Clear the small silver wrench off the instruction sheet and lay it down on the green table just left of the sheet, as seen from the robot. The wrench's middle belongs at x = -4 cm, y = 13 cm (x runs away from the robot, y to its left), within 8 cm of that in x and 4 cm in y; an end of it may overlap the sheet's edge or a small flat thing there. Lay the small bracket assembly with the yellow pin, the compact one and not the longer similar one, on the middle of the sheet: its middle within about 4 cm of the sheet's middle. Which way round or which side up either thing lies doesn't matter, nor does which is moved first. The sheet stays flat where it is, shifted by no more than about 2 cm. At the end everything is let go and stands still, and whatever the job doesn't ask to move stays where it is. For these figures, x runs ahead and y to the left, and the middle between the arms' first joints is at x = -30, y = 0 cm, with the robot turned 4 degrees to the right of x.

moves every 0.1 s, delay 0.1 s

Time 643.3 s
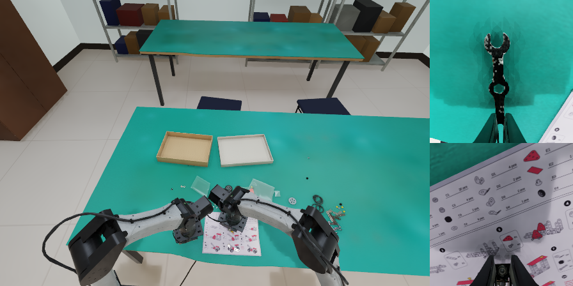C549 R519715324501600499590499456014 L476715315502600502596498529008

R502516497498500498500 L497511499
R502516497498500498500 L497511499
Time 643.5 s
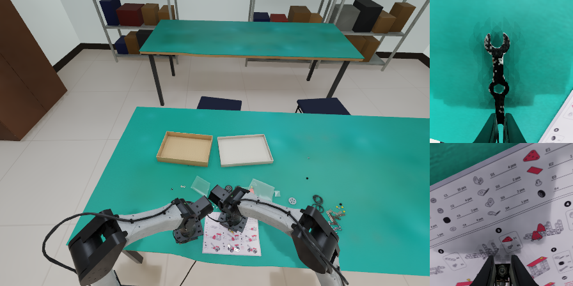C549 R519715324501600499590499456014 L476715315502600502596498529008

R502514497498500498500 L497510499
R501510498 L498508499
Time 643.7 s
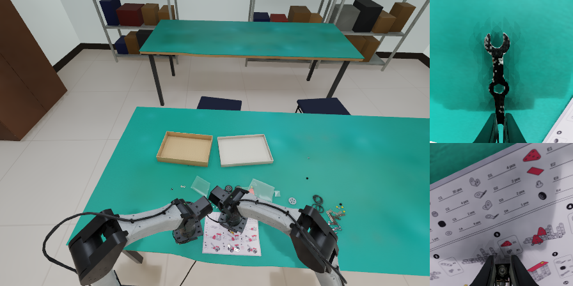C549 R519717324502600498590497456014 L476716315501600501596498529008

R500504499 L499505499
L500502499
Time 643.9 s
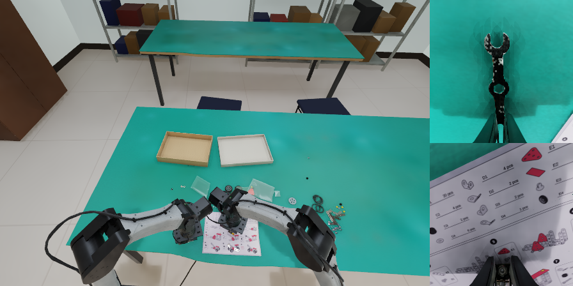C549 R519719323503600497590496456014 L475718315501600501596499529008

hold
R499500499500500500515 L501500499499500500514
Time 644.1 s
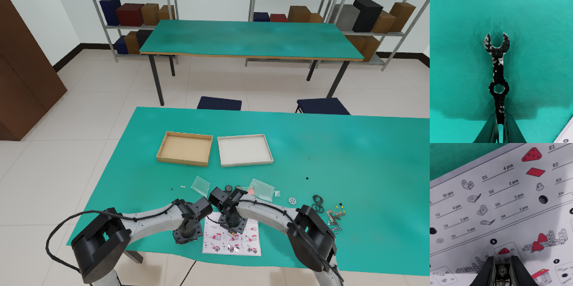C549 R519719323503600497590496456014 L475718315501600501596499529008

R499499499500500500515 L500499499499500500514
R499493500500499500515 L500493500500500501513
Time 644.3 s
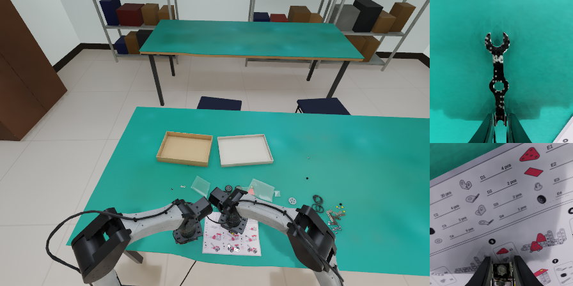C549 R520719323504600497590495456023 L475718315501600500596499529016

R496487500500499501505 L500485500500500500505
R498473501500499502517 L497472500500500500524
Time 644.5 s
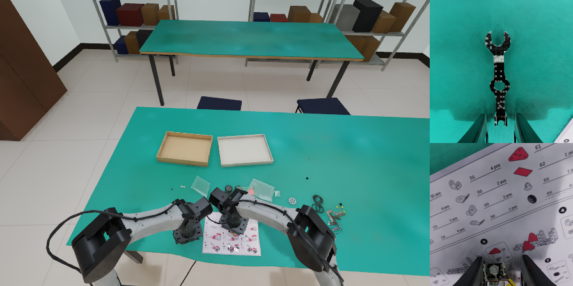C549 R521719323505600496590494456031 L475718314500600500596500529024

R500460502501499503515 L495459501501500500522
R508451501500499502524 L492450502502500499527
